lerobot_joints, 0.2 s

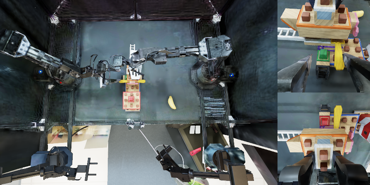R joints 3 16 -16 -1 74 5, -31 25 197, 0 25 -97, -100 1 0, 31. L joints -17 -18 64 -44 -28 28, -39 106 146, 4 -92 -39, -100 -7 6, 48. Camera -310 -5 1035, 19 -1 -98, -1 -100 1
{"right_j1.pos": 3.2, "right_j2.pos": 15.9, "right_j3.pos": -15.5, "right_j4.pos": -0.8, "right_j5.pos": 74.1, "right_j6.pos": 4.6, "right_grip.pos": 48, "left_j1.pos": -17.1, "left_j2.pos": -18.1, "left_j3.pos": 63.7, "left_j4.pos": -43.6, "left_j5.pos": -28.3, "left_j6.pos": 28.1, "left_grip.pos": 74}

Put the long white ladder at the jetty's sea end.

{"right_j1.pos": 3.0, "right_j2.pos": 14.8, "right_j3.pos": -15.6, "right_j4.pos": -0.3, "right_j5.pos": 72.4, "right_j6.pos": 4.3, "right_grip.pos": 30, "left_j1.pos": -17.1, "left_j2.pos": -18.1, "left_j3.pos": 63.7, "left_j4.pos": -43.6, "left_j5.pos": -28.3, "left_j6.pos": 28.1, "left_grip.pos": 75}
